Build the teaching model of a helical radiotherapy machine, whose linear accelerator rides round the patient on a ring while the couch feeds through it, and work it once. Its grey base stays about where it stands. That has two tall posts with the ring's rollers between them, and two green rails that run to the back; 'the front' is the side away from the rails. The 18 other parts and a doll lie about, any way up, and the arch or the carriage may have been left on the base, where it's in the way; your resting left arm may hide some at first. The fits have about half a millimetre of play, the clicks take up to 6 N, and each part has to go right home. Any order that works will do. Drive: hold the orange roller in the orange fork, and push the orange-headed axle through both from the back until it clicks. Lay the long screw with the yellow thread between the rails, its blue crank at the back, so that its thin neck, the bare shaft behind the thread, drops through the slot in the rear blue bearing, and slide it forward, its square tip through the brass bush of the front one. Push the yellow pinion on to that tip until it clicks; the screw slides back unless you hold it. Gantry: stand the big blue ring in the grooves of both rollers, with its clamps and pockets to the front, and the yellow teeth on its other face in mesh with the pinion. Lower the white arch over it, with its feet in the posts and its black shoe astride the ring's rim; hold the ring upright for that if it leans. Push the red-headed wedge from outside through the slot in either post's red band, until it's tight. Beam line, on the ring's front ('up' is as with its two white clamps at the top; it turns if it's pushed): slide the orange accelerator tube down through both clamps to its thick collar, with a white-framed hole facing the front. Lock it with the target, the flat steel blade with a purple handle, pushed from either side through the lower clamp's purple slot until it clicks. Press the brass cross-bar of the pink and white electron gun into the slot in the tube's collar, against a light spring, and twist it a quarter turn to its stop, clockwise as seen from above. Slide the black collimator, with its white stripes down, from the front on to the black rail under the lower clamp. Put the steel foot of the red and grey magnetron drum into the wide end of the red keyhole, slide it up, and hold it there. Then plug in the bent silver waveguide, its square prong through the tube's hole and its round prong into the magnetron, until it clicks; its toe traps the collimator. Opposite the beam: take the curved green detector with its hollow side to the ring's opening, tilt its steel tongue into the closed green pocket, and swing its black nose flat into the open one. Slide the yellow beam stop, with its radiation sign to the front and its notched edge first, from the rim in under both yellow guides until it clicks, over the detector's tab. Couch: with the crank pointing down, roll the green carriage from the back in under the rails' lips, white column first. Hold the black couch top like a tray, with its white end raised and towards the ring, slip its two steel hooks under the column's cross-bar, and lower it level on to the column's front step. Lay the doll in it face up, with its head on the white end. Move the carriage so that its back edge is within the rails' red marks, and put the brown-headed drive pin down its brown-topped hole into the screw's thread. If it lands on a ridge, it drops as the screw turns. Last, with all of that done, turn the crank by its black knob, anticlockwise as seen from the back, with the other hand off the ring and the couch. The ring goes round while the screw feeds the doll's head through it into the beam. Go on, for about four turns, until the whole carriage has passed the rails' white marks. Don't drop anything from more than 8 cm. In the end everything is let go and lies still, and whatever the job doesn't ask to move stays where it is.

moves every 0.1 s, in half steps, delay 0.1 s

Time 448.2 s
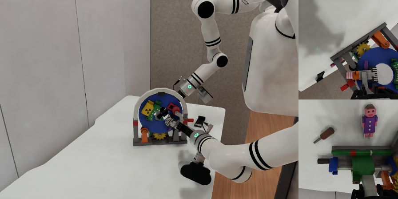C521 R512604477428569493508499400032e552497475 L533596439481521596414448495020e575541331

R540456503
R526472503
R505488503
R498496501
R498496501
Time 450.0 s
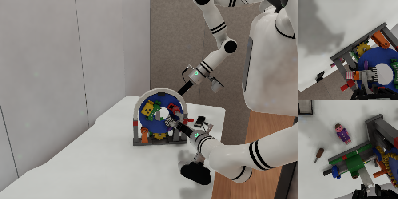C521 R522594479431572499469470410024e552487485 L533596439481521596414448495020e575541331

R508504508476532496500
R507504510478534496500
R509504510477534494500
R509504510478534496500
R508504512479534498500
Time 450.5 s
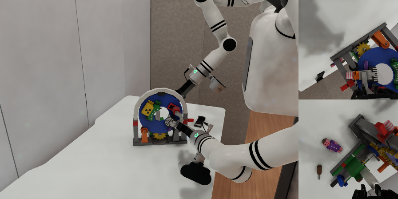C521 R523595481434575504444454431024e554486492 L533596439481521596414448495020e575541331

R509506510477534498500
R509506510477534498500
R511508509478534496500
R511508509478534496500
R510508512479534498500
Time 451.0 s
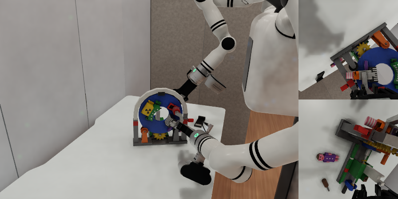C521 R525596482436577507428445457024e556488498 L533596439481521596414448495020e575541331

R510508512479534500500
R509508510479536500500
R507508510479536500500
R508508512481536499500
R506508515482536501500
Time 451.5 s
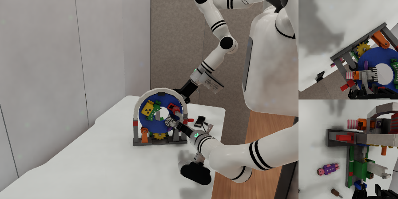C521 R527598484440579512420440496024e559491505 L533596439481521596414448495020e575541331

R506508513480536502500
R508510512482536501500
R506510513482536501500
R507510510482536501500
R508510512482536503500
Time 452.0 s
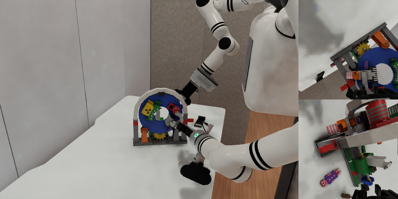C521 R529600486444581516425442531024e562495509 L533596439481521596414448495020e575541331

R508508512482536503500
R510510512482536503500
R507510510482536503500
R508512512482536503500
R509512510482536503500
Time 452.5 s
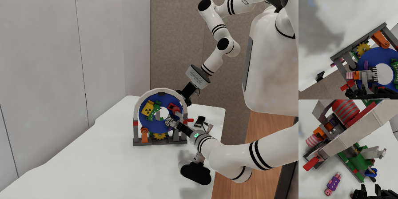C521 R530601488446582519442447562024e566500513 L533596439481521596414448495020e575541331

R510512512484538502500
R509512510484538502500
R509512510485536504500
R509512510485536504500
R508512508485536504500
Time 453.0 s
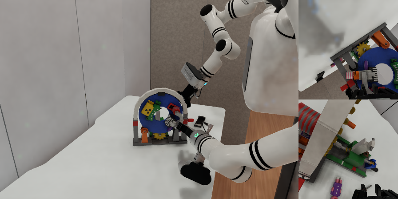C521 R532604490450583524468456584024e570506515 L533596439481521596414448495020e575541331

R508512508485538504500
R511512509485538504500
R509512510485536506500
R509514510485536506500
R508514508485538506500
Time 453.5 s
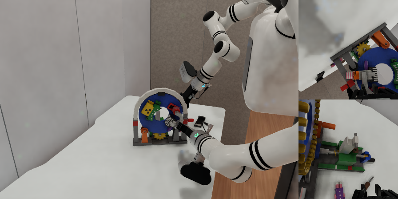C521 R533606492454584528496467594024e573512516 L533596439481521596414448495020e575541331

R508514506485538506500
R508514508485538506500
R508514508487538506500
R508514508488538508500
R508514506488536508500
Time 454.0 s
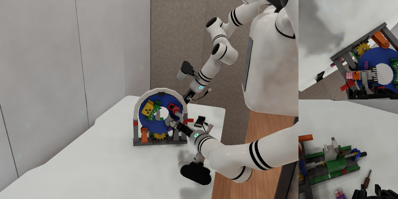C521 R534608494458585532530480593024e578518516 L533596439481521596414448495020e575541331

R506514507488536508500
R504516507488538508500
R506518507488538508500
R504518507488536510500
R504518505490534509500
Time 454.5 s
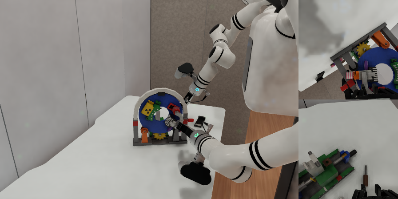C521 R535612496462586535560494580024e581525514 L533596439481521596414448495020e575541331

R503514503493522504500
R501512502496508501500
R499514504
R497516505
R498516507
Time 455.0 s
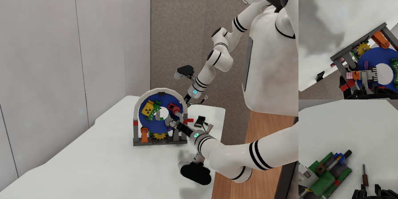C521 R535615497464586536569499572024e584528513 L533596439481521596414448495020e575541331

R499510502
R500506500
hold
hold
hold
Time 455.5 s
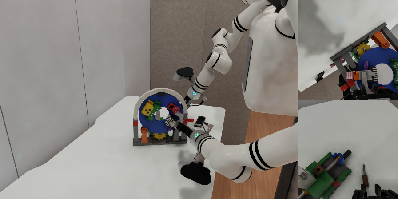C521 R535616497464586536570499572024e584528512 L533596439481521596414448495020e575541331

hold
R495514505
R488528510
R487530512
R488526510
R492520508
R495514505
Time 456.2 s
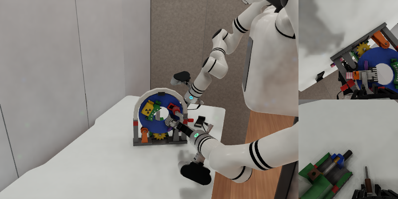C521 R532622500464586536570499572024e584529512 L533596439481521596414448495020e575541331

R497510503
R497510503
R499506502501500502476
R500502500501500502476
R502500499500500500487
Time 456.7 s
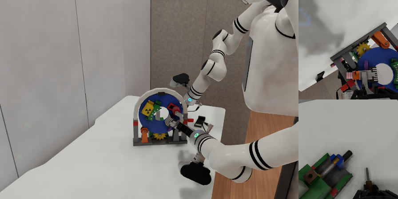C521 R531624501463585537570499572013e585530511 L533596439481521596414448495020e575541331

R500500500499500498489
R500500500500500500489
R502500499500500500489
R502480499
R499460498
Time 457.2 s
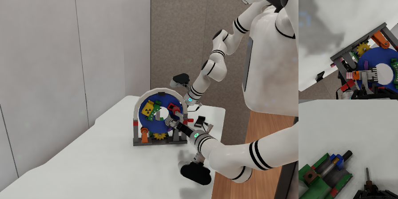C521 R532624500464586536569499572012e584529512 L533596439481521596414448495020e575541331

R495440504
R497430505
R497454505
R497482505
R499496502
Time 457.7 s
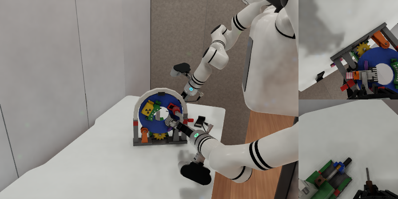C521 R531612500463586536569499572012e583525515 L533596439481521596414448495020e575541331

hold
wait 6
R501482496491508507490
R502464491484514511490
R502468493479520514490
R501478496476522517490
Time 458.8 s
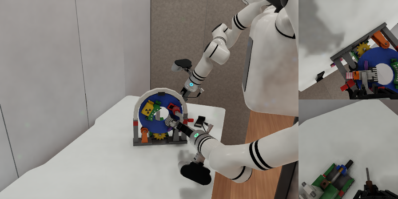C521 R531607499460586531575511565012e586524518 L533596439481521596414448495020e575541331

R498484494473522516490
R495484495473524516490
R494486493473524514490
R493488491471522514490
R493488491470522513490
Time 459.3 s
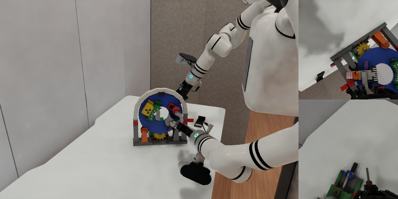C521 R528602496452586519583537543012e596524523 L533596439481521596414448495020e575541331

R494490493470524513490
R492490492470524511490
R491490490469522509490
R491488490469522509490
R491490490469522509490
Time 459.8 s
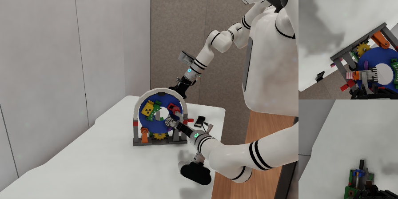C521 R525598494446584506584553513012e606524526 L533596439481521596414448495020e575541331

R491492490469522507490
R489492491466522505490
R490492493466524505490
R490492493468524505490
R491494490468522503490
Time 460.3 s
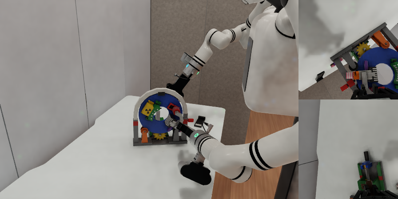C521 R521595491441580494580557481012e614525526 L533596439481521596414448495020e575541331

R489494491465520502490
R488494493465520502490
R486494496465522502490
R488494493465522500490
R488494493464520498490
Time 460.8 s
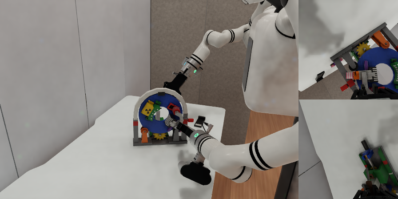C521 R517592488437575480573548451012e618525526 L533596439481521596414448495020e575541331

R488496493464520498490
R488496495466520497490
R488498493465520495490
R486498494463518496490
R488502495463518496490
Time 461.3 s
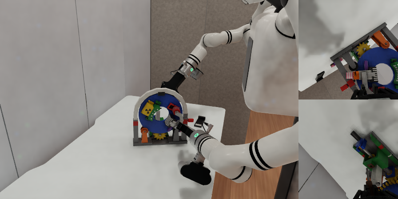C521 R514590485435569467564526428012e619525526 L533596439481521596414448495020e575541331

R489502497463520494490
R491508496465518493490
R490512494467514493490
R495516497480510495490
R497518497491506496490
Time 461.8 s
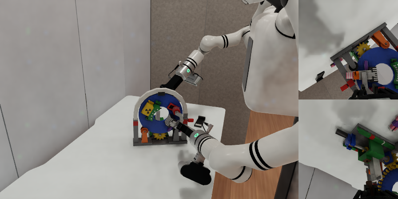C521 R512592484434562458555503417012e619527524 L533596439481521596414448495020e575541331

R497518497
R498520499
R498512499
R500506500
hold
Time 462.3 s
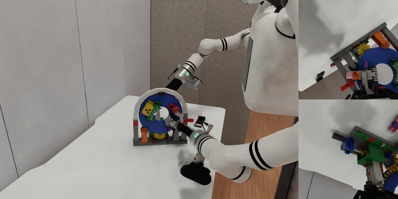C521 R511595484434562458555501416012e618529523 L533596439481521596414448495020e575541331

hold
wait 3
R500508500498500499490
R499514498
R499510498
R499504498
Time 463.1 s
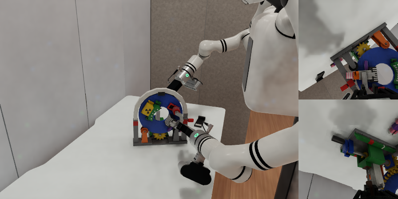C521 R511596484434562457554500416012e618530522 L533596439481521596414448495020e575541331

R500504500
R500508500
R500508500
R500504500
hold
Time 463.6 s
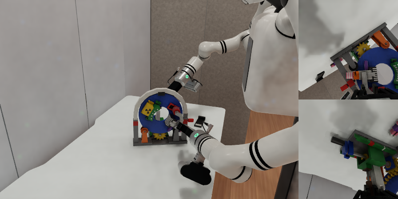C521 R511598484434561457555500416012e618531521 L533596439481521596414448495020e575541331

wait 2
R500508500
R500516500498502501490
R500518500
R500516500
R500510500
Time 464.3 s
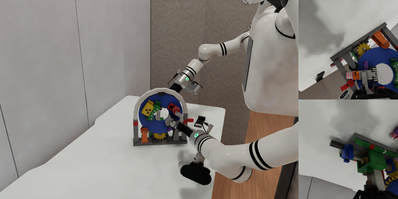C521 R511601484433561457554500416012e618532520 L533596439481521596414448495020e575541331

R500510500
R500514500
R500512500
R500510500
R500510500
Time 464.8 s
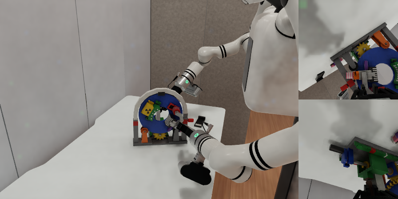C521 R511604484433561457554500416012e617534518 L533596439481521596414448495020e575541331

R500508500
hold
hold
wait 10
R500504500499500498514
R500504500499500498505
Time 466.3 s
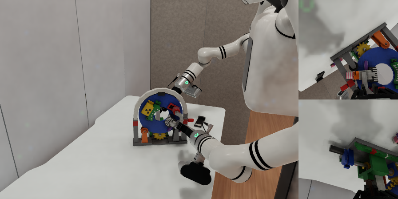C521 R511604484433561457554499416013e617534518 L533596439481521596414448495020e575541331

hold
R501498496
hold
hold
hold
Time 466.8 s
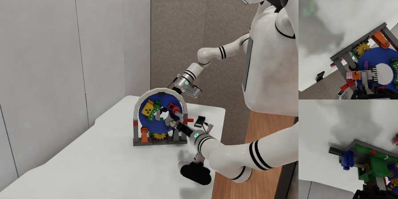C521 R511605484434561457554499416017e618534518 L533596439481521596414448495020e575541331

R508490506
R518480514
R534472524
R542466530
R529480523
R512496513
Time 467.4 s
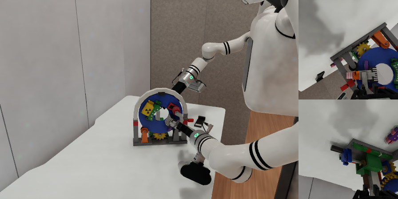C521 R518599488434561457554499416017e623531521 L533596439481521596414448495020e575541331

hold
hold
hold
R515484510509498495529
R530470517516494491529
R540476524526488489519
